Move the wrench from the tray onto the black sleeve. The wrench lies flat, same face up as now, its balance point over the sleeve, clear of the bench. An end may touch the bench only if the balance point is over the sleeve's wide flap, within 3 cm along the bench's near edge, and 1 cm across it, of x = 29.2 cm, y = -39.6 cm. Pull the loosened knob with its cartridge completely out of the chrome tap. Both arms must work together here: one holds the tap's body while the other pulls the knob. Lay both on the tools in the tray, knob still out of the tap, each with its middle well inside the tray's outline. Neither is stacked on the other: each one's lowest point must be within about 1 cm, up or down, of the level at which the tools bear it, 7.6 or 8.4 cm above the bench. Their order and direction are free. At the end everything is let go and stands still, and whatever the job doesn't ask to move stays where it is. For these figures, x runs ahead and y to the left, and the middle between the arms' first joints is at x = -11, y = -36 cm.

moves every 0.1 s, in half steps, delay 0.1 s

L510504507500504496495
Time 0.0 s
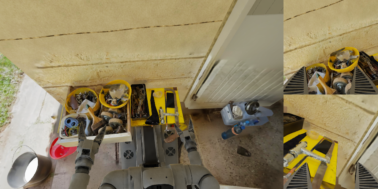C560 R575775347496538592592466518118e562737185 L429695316492535593595530497119e425715175

L517510513502506494495
L517506515502506494500
L517506515502506494485e508512499
L519510517502508494485e510514499
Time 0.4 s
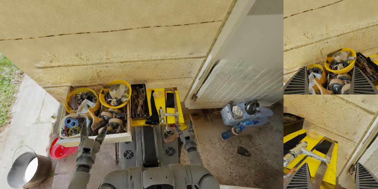C560 R575775347496538592592466518118e562737185 L432697318497535594596526493110e424716176

L521514518503508492493
L521510518505508492500
L521508518505508492500
L523508518505508492500e502516504
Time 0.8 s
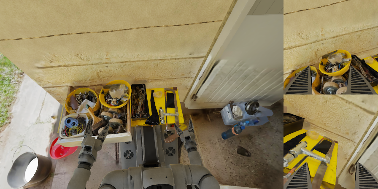C560 R575775347496538592592466518118e562737185 L436700321504533594597521488097e424719177

L515504513502506496500e508506497
L515506513502506496485
L519512515502508494485
L523510518503508492491
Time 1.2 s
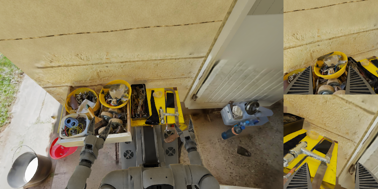C560 R575775347496538592592466518118e562737185 L439702324510532594597517483086e424721178

L521508518505508492500
L521508518505508492500
L521508518505508492500e497520510
L521508518502508494500e497514508
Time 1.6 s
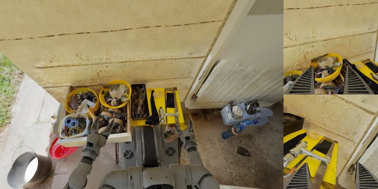C560 R575775347496538592592466518118e562737185 L444704328519529594597512477081e422726182

L521510518503508492485
L523508518505508492485
L523506518505508492492
L523506518505508492500
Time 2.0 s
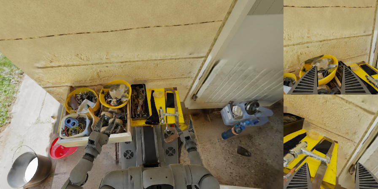C560 R575775347496538592592466518118e562737185 L448707331525527593596507473064e421730184

L523508518504508494500
L523506518504508494500
L521506516505508492500
L521506516505508492484
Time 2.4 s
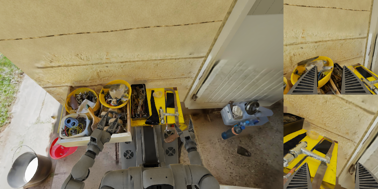C560 R575775347496538592592466518118e562737185 L452709335531523592594503467064e419735188

L521508518503508492484e497520516
L521510518503508492492e495516516
L521508518503508492500
L521506518505508492500
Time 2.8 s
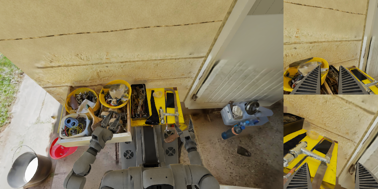C560 R575775347496538592592466518118e562737185 L456712338538520590592498462047e418740192

L521506518505508492500
L519504517505508492500
L519508515502506494490
L517508515500506494490e491502509
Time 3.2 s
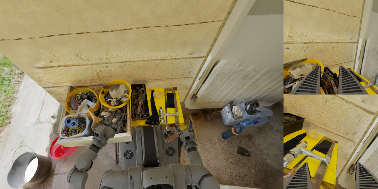C560 R575775347496538592592466518118e562737185 L461714341544517588590494456045e418745197

L519510517500506494494e487498509
L519514517498506496500
L519514515498504496500
L517512517500504496500
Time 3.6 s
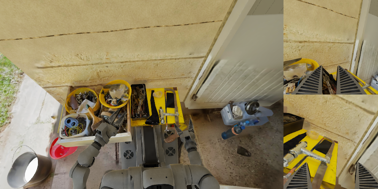C560 R575775347496538592592466518118e562737185 L465717345549515586587491452036e417746199

L517510517500504496500
L511504513
L509506513498502498500
L513512515496502500500
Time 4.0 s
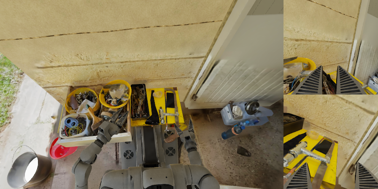C560 R575775347496538592592466518118e562737185 L469719348551515585586488450036e414747203

L517514515494502500500
L521516514494502500500
L519518513494502502500
L521518514494502502500e470480520
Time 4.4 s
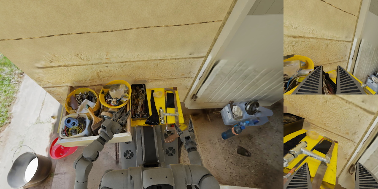C560 R575775347496538592592466518118e562737185 L472722351552518583585486450036e410745207

L521518514494502502500e470478520
L519516511494502500500
L517518511494500500500
L517514513494500500500
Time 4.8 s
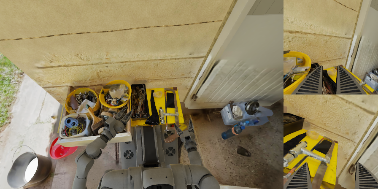C560 R575775347496538592592466518118e562737185 L476726353552522582585484450036e405742212

L521514514494502502500
L519514515494502502500
L519514515494500502500
L519514515494500502500
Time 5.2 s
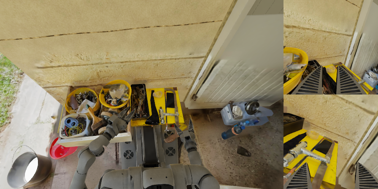C560 R575775347496538592592466518118e562737185 L480730356553527581585482450036e400739218

L521514516494502502500
L519512515494502502500
L517512515494500502500
L517514515494500502500
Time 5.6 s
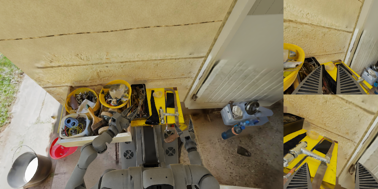C560 R575775347496538592592466518118e562737185 L484734358553531579585480451036e396735225

L519514515494500502500
L519514515494502502500
L519514515494502502500
L517514515494500502500
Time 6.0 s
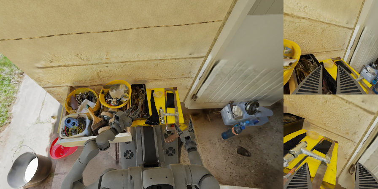C560 R575775347496538592592466518118e562737185 L488737361554536576584478451036e392731232

L517512515494500502500
L517512515
L515512517496500502500
L515512519494500502500e485454539
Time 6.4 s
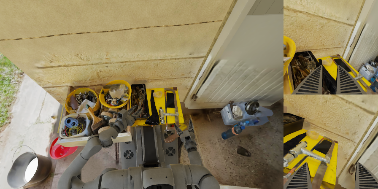C560 R575775347496538592592466518118e562737185 L492741363554539575584476452036e390726238

L515512519494500502500e487452543
L515514519494500502500
L517512517494500502500
L514510521494498504500
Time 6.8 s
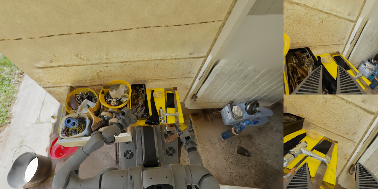C560 R575775347496538592592466518118e562737185 L496745366554543572584474452036e388719246

L514508521496498504500e500492550
L506500521500500504500e505520538
L508496521498500504500
L504508522494498506500
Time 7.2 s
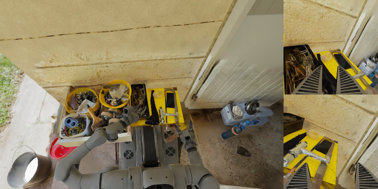C560 R575775347496538592592466518118e562737185 L499750368553549569585473454036e388717257

L500502530495496508500e508510559
L500500532495494508500e511522563
L510502527494498506500
L504492520
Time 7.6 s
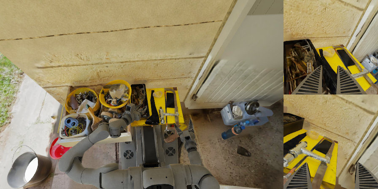C560 R575775347496538592592466518118e562737185 L500754372548556567587475458036e389718267

L494494522498496506500
L491512519493494512500
L490508525493494514500e510474557
L490502527493494514500e510464555
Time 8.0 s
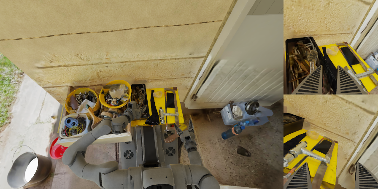C560 R575775347496538592592466518118e562737185 L499757375544562565590478461036e391718274

L484492531497494510500
L488492529497494510500
L488510521493494512500
L486494531495492512500
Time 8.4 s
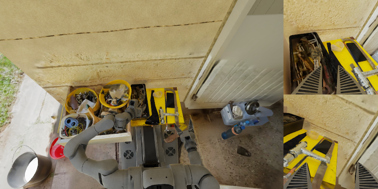C560 R575775347496538592592466518118e562737185 L497761378536570562592483466036e393711284

L481486535497492510500e507406537
L479472541501492508500
L486476531502494506500
L492488521500496506500e514446523
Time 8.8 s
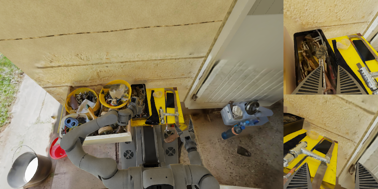C560 R575775347496538592592466518118e562737185 L494764382528575560595488471036e396696291

L493492519499496508500
L494484524500496506500
L496488522500496504500
L495496518498496504500
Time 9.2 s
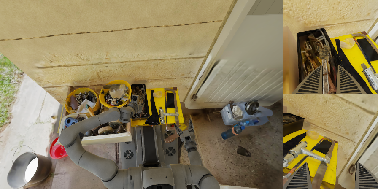C560 R575775347496538592592466518118e562737185 L493764385523578559596492473036e398688295

L495498512498498506500e517462515
L495494514500498506500
L499490516500498504500
L497498512498496504500
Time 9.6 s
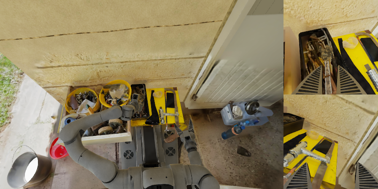C560 R575775347496538592592466518118e562737185 L492765386519580557597495474036e401683298

L497500510
L499494510500498502500
L497502508498498504500e515468509
L495504508e519462509
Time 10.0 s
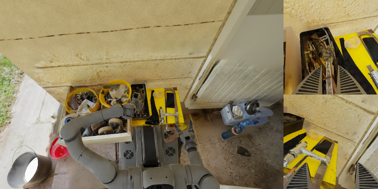C560 R575775347496538592592466518118e562737185 L491767387517581556597497476036e403680300

L499488516500498504500
L497492516
L497502510498498504500
L496504502e515474507
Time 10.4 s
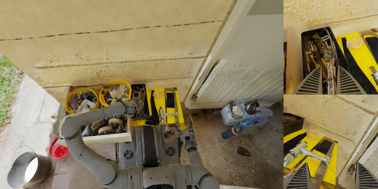C560 R575775347496538592592466518118e562737185 L491767389514582555597499478036e407674302

Le512476503
L501486508
L504494504
L502496502
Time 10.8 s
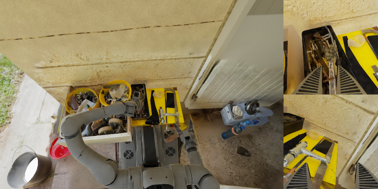C560 R575775347496538592592466518118e562737185 L490768389513583554597500478036e408672303

L502496502
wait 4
L502502502
L502506504
L502510504e514480505
L502512504e518474505
L501494508
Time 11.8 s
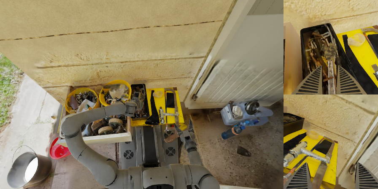C560 R575775347496538592592466518118e562737185 L491770389513583553598499478036e409671303

L501498508
L500508504e516478503
L500512504e520474506
L501498510
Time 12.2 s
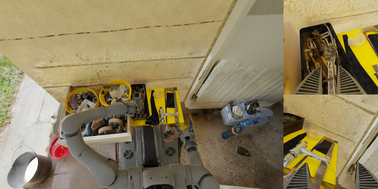C560 R575775347496538592592466518118e562737185 L491771390513583554598499478036e411668304

L502500506
L500508502
L500510502e520478506
L498514502e524474506
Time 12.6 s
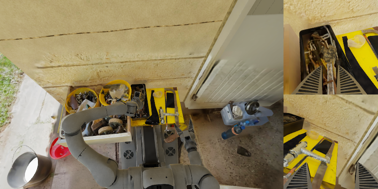C560 R575775347496538592592466518118e562737185 L491772390513583554598499478036e413665304

L501500510
L502500506
L500506502
L498510502e520484506
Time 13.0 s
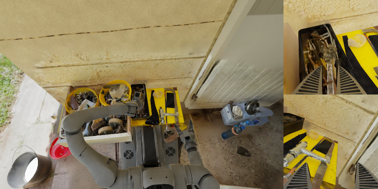C560 R575775347496538592592466518118e562737185 L492772391513583555598499478036e415662305

L498514504e524480506
L501502508
L502502504
L498506500
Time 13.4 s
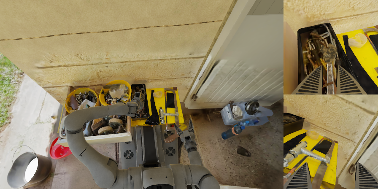C560 R575775347496538592592466518118e562737185 L492774392513583555597499478036e418660305

L498508500e516488503
L498510500e518484503
L500502502
L498504500
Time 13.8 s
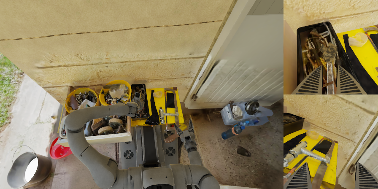C560 R575775347496538592592466518118e562737185 L492775392513583554597499478036e420658306

L498508500
L500510498e514492505
L498510498e516490505
L500500500
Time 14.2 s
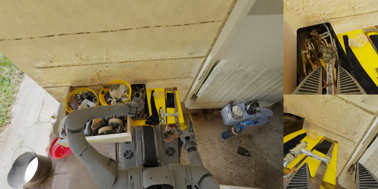C560 R575775347496538592592466518118e562737185 L492776392513583555598499478036e421657306

L500500500
L498492500
L496496498
L496498498
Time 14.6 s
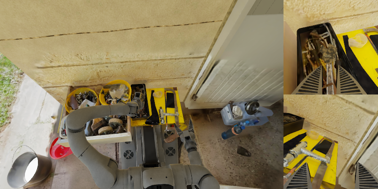C560 R575775347496538592592466518118e562737185 L492775393513583555598499478036e422656306

Le490508499
L498502496e490508499
L496506496
L496506496
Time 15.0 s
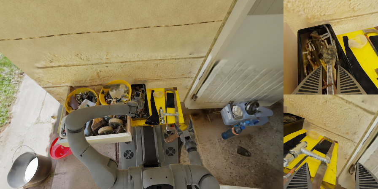C560 R575775347496538592592466518118e562737185 L492774393513583555598499478036e421656305

L498506498
L498506498
L498504498
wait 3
L500504498
L500504498
hold
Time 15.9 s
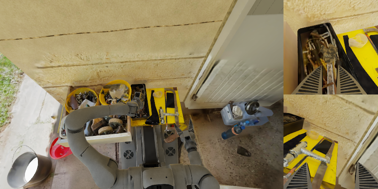C560 R575775347496538592592466518118e562737185 L492775392513583555598499478036e421656305

L500504500
Le512488499
Le514486499
L500500500
L500500500
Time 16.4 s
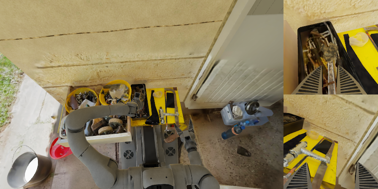C560 R575775347496538592592466518118e562737185 L491776392513583554598500478036e422656305

hold
hold
hold
hold
L500500500500500500463
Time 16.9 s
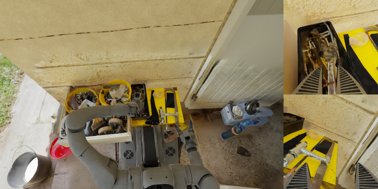C560 R575775347496538592592466518118e562737185 L491776392513583554598499478036e422655305

L500500500500500500463
L500500500500500500482
L500500500500500500484
L500500500500500500484
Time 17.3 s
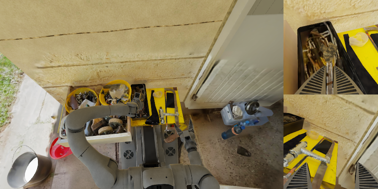C560 R575775347496538592592466518118e562737185 L491776392513583554597499478017e422655305

L500500500500500500484
L502490500
L506478498
L512458495
L518442495
L512460499
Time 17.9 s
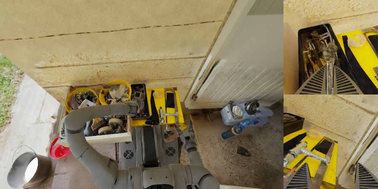C560 R575775347496538592592466518118e562737185 L493771391513583554598499478017e422653304

L504484502
L500496500
hold
L512498497500496500490
L525498494500494500490
